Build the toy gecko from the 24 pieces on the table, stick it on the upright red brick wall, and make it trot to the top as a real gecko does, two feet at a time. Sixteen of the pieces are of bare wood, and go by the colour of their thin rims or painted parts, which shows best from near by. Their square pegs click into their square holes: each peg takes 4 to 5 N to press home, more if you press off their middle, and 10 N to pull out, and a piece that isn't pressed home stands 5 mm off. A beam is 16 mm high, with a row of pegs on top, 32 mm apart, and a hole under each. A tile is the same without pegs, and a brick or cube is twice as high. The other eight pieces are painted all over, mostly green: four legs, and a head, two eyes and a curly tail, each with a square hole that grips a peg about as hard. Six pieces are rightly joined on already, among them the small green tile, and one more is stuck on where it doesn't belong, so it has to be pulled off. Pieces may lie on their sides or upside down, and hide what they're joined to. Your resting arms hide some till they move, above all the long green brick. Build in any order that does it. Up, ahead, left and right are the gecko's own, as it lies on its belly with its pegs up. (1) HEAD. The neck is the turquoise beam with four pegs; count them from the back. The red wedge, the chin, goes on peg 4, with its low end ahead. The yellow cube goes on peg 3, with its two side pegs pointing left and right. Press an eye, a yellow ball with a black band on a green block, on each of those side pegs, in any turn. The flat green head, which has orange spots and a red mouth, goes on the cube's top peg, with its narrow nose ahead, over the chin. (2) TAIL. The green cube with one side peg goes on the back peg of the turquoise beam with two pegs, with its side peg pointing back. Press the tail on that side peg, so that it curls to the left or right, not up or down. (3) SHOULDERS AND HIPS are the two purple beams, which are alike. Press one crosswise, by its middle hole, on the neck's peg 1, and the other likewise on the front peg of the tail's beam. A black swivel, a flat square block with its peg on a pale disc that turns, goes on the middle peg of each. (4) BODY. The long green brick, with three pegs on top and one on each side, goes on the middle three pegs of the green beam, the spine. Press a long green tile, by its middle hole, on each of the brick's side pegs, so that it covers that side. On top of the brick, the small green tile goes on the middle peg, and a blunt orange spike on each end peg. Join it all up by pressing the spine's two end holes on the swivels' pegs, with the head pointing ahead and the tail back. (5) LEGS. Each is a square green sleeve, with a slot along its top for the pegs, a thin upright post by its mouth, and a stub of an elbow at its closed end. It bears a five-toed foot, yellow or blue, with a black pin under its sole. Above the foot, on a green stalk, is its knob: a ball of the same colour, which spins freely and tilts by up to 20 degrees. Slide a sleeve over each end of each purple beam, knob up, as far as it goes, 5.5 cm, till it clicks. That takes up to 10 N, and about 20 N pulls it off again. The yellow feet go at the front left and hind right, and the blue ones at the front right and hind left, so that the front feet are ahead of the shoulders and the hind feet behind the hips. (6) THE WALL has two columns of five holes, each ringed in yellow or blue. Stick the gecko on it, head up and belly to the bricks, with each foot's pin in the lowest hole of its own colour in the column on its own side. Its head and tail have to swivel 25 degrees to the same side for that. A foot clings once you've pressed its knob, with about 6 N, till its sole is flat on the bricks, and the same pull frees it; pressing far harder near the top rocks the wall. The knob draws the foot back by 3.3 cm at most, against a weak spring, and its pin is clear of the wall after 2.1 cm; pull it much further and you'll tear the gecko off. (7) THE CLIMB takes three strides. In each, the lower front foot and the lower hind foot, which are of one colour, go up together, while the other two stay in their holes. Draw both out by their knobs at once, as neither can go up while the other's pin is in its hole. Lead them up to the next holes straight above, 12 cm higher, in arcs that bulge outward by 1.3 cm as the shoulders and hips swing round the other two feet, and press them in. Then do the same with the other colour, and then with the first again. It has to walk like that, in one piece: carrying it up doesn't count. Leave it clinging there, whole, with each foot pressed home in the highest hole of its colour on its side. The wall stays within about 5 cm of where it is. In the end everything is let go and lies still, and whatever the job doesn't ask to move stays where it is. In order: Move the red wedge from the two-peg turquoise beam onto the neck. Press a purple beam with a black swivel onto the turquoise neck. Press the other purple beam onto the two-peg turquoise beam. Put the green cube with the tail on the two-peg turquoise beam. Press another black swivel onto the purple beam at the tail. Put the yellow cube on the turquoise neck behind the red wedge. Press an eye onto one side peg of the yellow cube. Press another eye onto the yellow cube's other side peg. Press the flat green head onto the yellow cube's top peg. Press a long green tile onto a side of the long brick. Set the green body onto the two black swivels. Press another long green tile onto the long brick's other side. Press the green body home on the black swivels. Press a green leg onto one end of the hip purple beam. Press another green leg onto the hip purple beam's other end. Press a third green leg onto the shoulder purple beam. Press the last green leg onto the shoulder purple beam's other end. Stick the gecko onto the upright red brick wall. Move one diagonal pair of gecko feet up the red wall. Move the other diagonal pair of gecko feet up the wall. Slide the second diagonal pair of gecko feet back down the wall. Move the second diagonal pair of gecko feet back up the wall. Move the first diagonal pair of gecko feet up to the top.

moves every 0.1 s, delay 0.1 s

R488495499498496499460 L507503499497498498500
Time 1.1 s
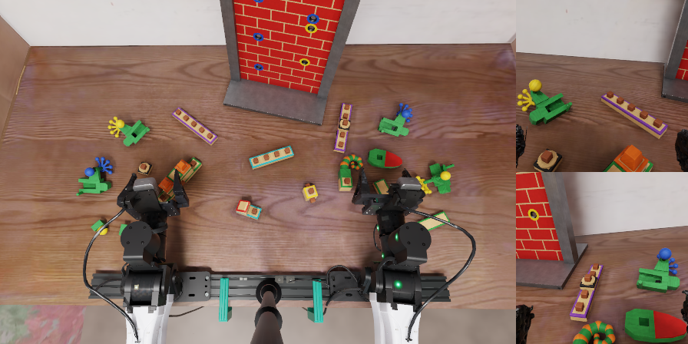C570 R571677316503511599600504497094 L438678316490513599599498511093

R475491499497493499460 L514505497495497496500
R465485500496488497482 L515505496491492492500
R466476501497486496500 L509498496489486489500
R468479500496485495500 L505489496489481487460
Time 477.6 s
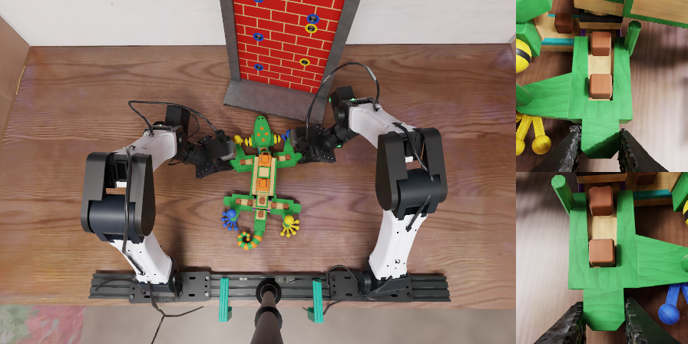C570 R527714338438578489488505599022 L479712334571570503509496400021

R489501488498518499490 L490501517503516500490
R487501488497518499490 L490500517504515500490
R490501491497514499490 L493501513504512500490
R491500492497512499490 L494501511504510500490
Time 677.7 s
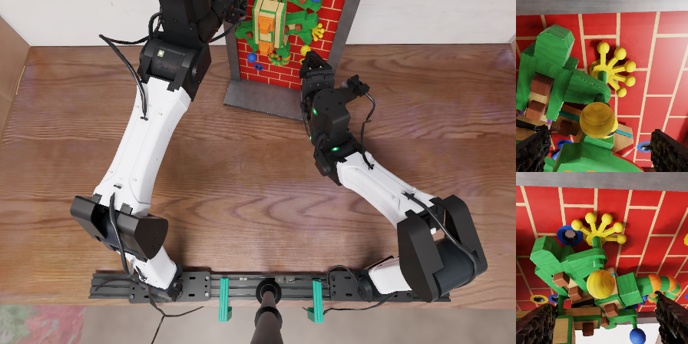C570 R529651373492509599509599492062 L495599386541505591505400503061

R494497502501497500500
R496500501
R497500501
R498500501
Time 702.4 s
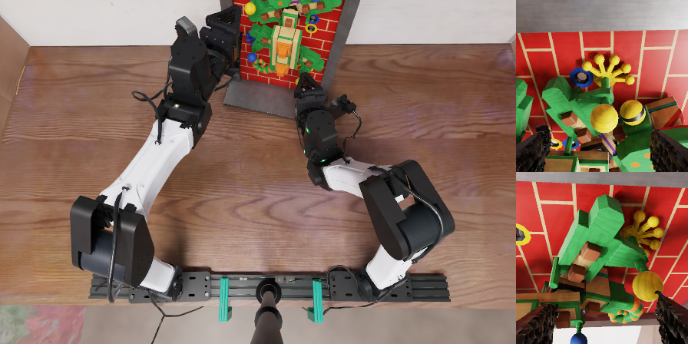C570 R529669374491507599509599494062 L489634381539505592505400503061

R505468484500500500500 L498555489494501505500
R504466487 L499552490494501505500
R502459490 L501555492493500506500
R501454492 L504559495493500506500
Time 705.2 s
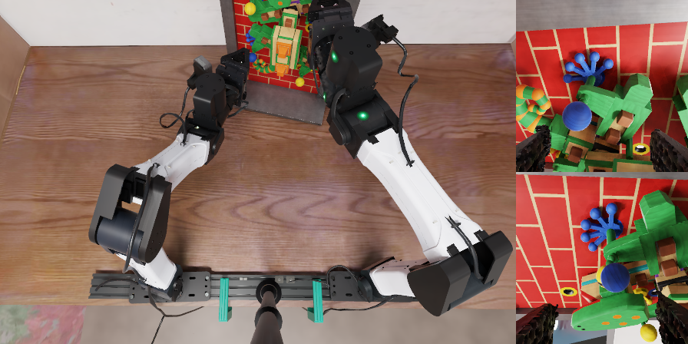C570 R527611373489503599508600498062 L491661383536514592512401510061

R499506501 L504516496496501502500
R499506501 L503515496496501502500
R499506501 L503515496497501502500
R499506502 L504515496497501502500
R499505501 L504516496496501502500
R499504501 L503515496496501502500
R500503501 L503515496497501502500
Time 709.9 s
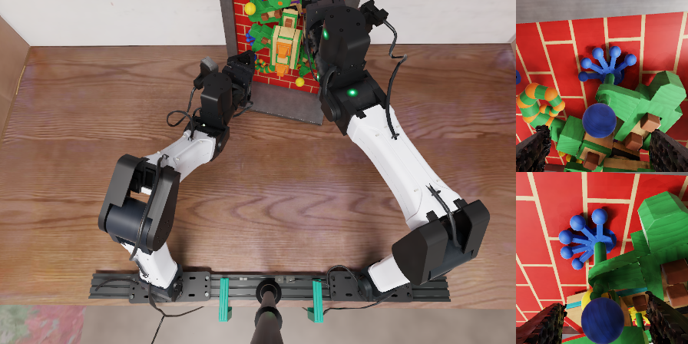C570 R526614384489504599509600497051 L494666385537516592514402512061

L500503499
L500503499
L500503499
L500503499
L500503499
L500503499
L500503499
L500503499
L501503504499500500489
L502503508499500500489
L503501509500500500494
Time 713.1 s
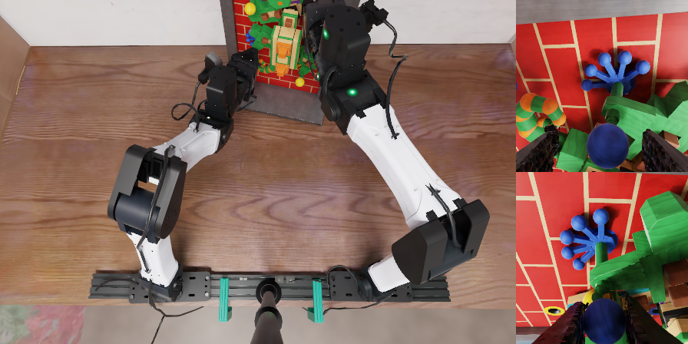C570 R526614384489504599508600497024 L496668390537517591514402513051

L499493502503499499463
L498495502502499499463
L499497501501500499483
L499496501501500499491
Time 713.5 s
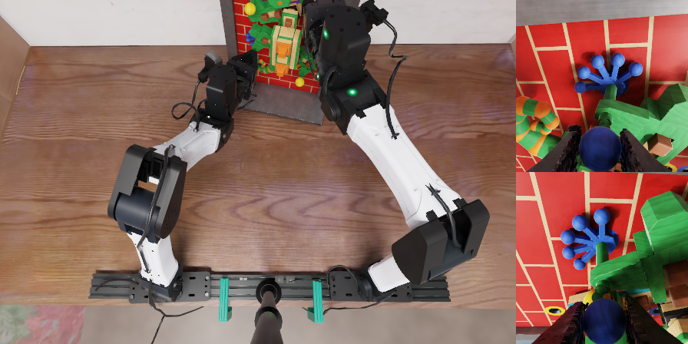C570 R526614384489504599508600497024 L496667391537516592514402512023

L499496501501500499491
L499496501502500499491
L499495501
L499496501
L499496501
L499496501
L499496501
L499496501
L499496501
L499497501
L499496501
L499496501
L499496501
L499496501
L499496501
R495498495499499500490 L500500496500500500490
R491496490500497501490 L500504492
R492496490 L500504491
R493495487 L499505488
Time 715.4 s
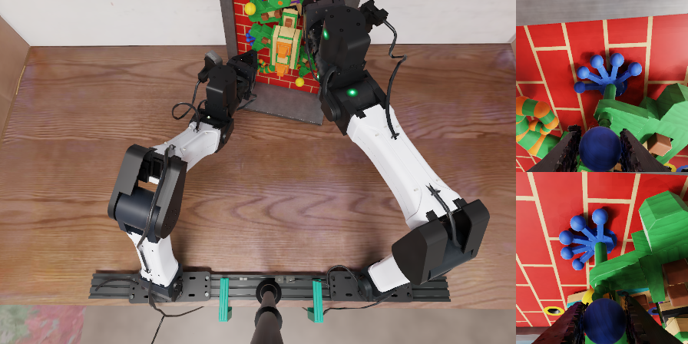C570 R526614384489504599509600497024 L496667391537515592514402511023

R492494484 L498505484
R492494484 L498504485
R495493485 L498502484
R498491486501500501490 L497499483
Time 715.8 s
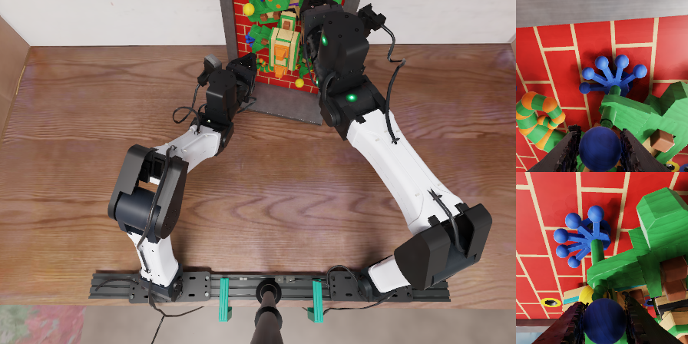C570 R525615381487505599509600496024 L495669389536515592514402511023

R498491487 L497498483
R499490488 L498497484
R500490488 L498496485
R502490490501503501490 L498494488
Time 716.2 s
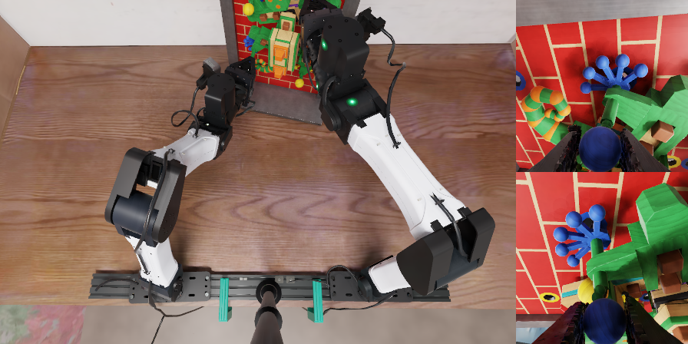C570 R524616379486506599509599496024 L495670387536516592514402512023

R504491493501503501490 L498492490501501499490
R504490494502503501490 L499492491
R503490494502503501490 L499492491
R503490494502503501490 L499492491
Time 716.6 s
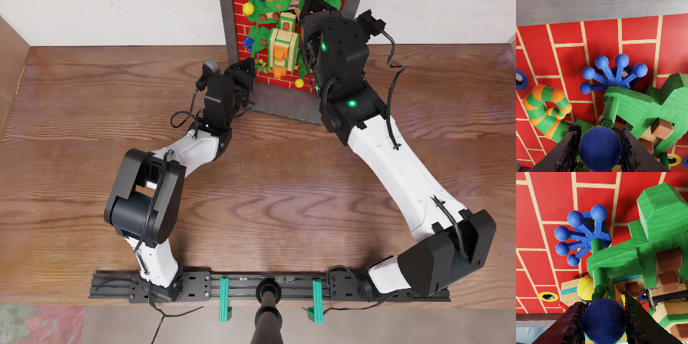C570 R525616379487506599509599495024 L495670387536516592514402512023

R503490494502503501490 L499492491
R503490494502502501490 L499492491
R503489494502502501490 L500492493
R503489494502502501490 L501490495
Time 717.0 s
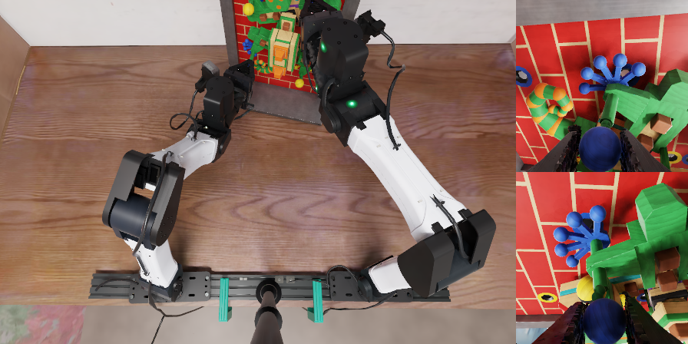C570 R525616379488506599510599495024 L494670385536517592514402512023

R503489494502502501490 L501491497
R502489494502502501490 L502491498
R502489494 L502492499
R502490494 L502492499
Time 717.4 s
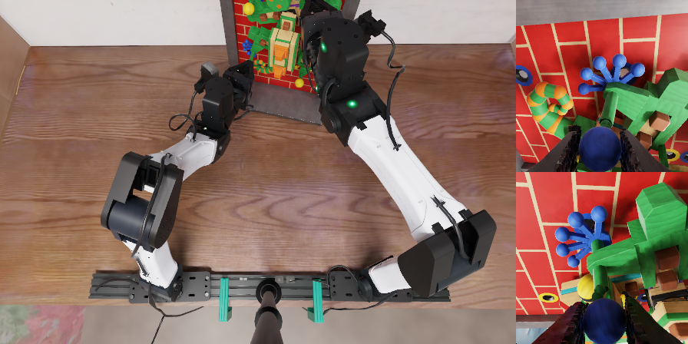C570 R525616379488506599510599495024 L494670385536517592514402512023

R502490494 L502492499
R502490494 L502492499
R502490494 L502492499
R502490494 L502493499
R502491495 L501494499
R501492496 L501496500
R500494497
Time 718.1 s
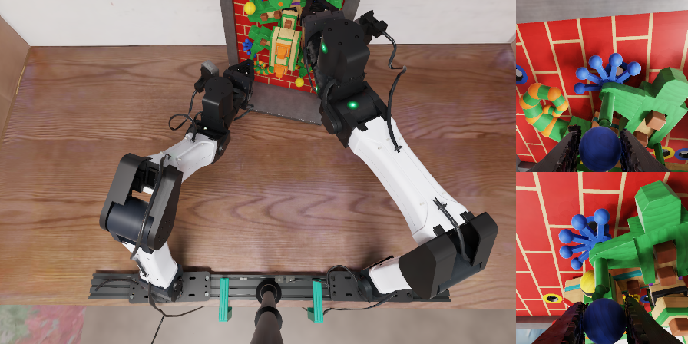C570 R525615378489505599509599496024 L494668384536516592514402511023

R499495498
R499495498
R500495498
R499495498
R499495498
R500495498
R499495498
R499495498
R499495498
R499497497 L499502501
R499499496 L497505500
R501503496 L496511501
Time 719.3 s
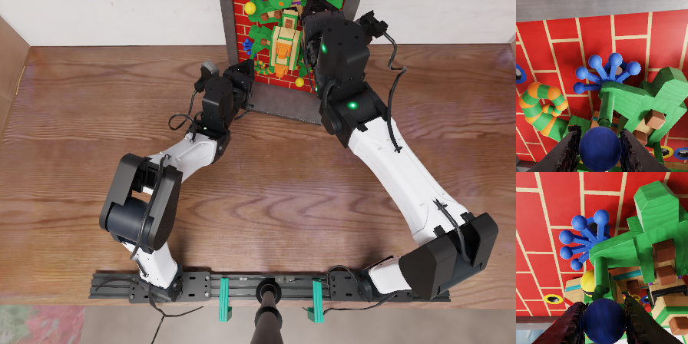C570 R526615378490505599509599496024 L494668384536515592513402511023

R503507498 L493518502
R505516500 L491530503
R507524501 L490540504
R506533502 L489551505496498502490
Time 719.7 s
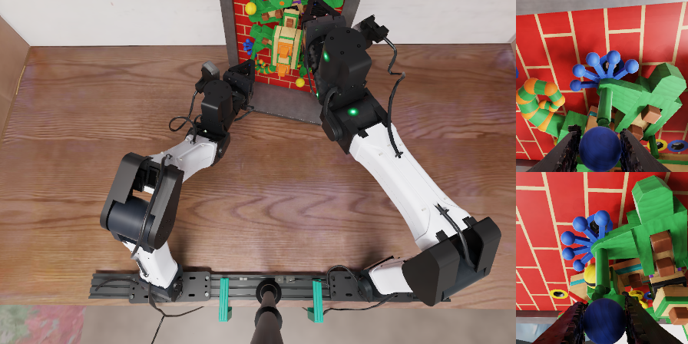C570 R526615376489501599508600499024 L495668384539511592512401507023

R506540504496500499490 L490557504495498503490
R505544505496500499490 L494557502495498503490
R504547506496500499490 L497556500495499502490
R500547506495500499490 L499551500496499502490
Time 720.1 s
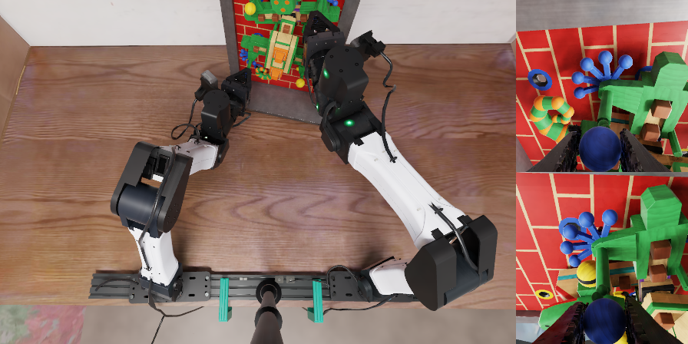C570 R527624375489500599507600501024 L492680385537511592512401507023

R498546507495499499490 L501546499496499502490
R497537507496499499490 L502537498496500502490
R494536508496499499490 L503533497496500502490
R493534508496499499490 L504530497497500502490
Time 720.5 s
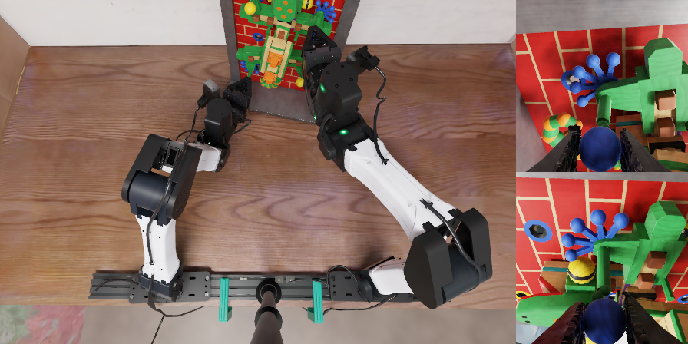C570 R528631375490500599507600500024 L492687386536512592512401509023

R493534509495499499490 L505529496
R494532508495499499490 L505527496497500502490
R493528507496499499490 L505524496
R493526506496499499490 L504521497
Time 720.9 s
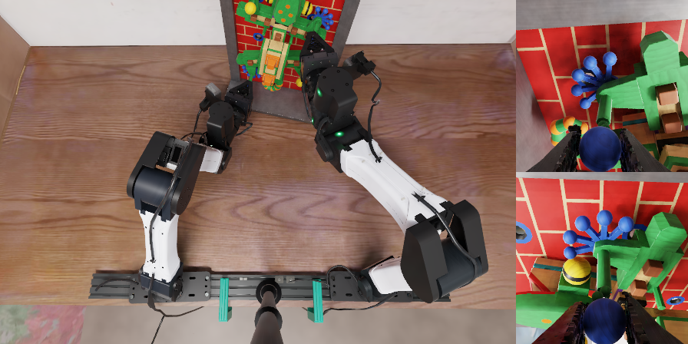C570 R527636376490501600508600500024 L493691385536514592512401510023

R492526506496499499490 L504521497
R492526506496499499490 L504521497
R491526506496499499490 L504520497
R492525505496499499490 L504518497
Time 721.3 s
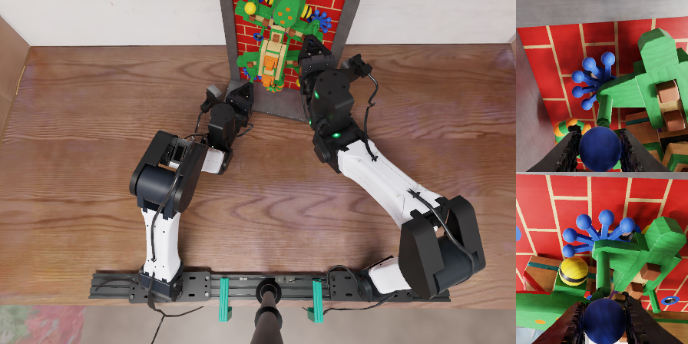C570 R527638376491501600508600499024 L493693385536514592513401510023

R493522505497499499490 L504516497
R493520505497498500490 L503515497
R494519505496498499490 L503514497
R494519504496498499490 L503514497
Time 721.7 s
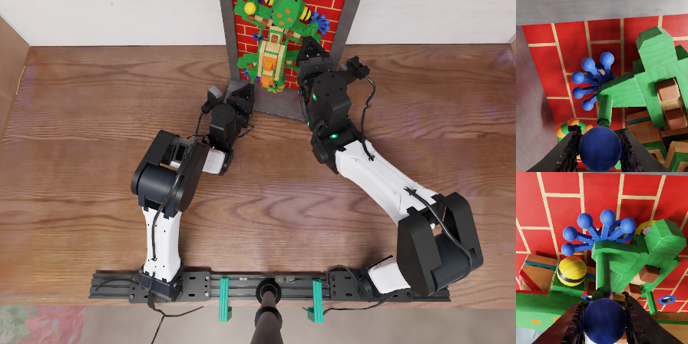C570 R526640377491501600508600500024 L494694385536514592513401510023

R494518504496498499490 L503514497
R494519505496498499490 L503514497
R494518505496498499490 L502513497
R494517504497498499490 L501512498
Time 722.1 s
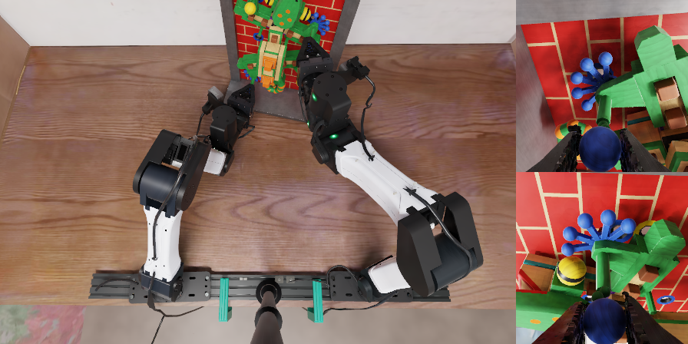C570 R526640377491502600508600499024 L494695385536513592512401509023

R494515504497498500490 L500510498
R494514504497498500490 L500509498
R495513504 L499509498
R495513504 L499509498
R495513504 L499509498
R495513504 L499509498
R495513504 L499509499
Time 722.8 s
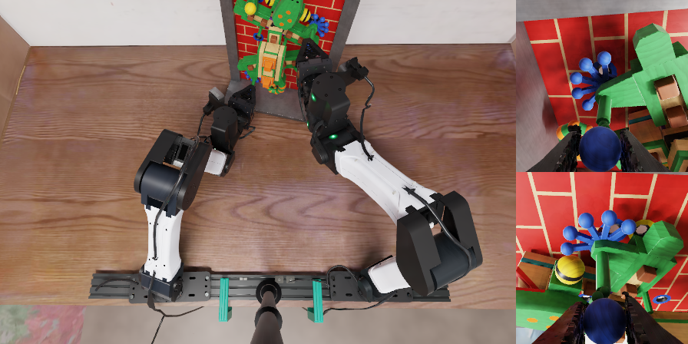C570 R526641377491502600508600498024 L494695385536514592513401510023

R495511504 L499507499
R497506502 L499505499
R498502501 L499502500
L498502500
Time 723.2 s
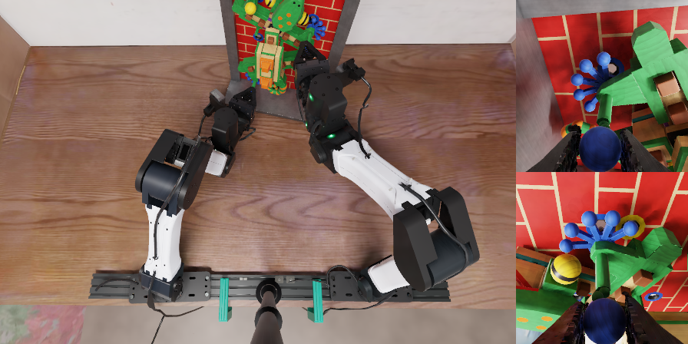C570 R525644378489504599509600496024 L495697384536515592513401511023

L498502500
L498502500
L498502500
L498502500
L498502500
L499501501
hold
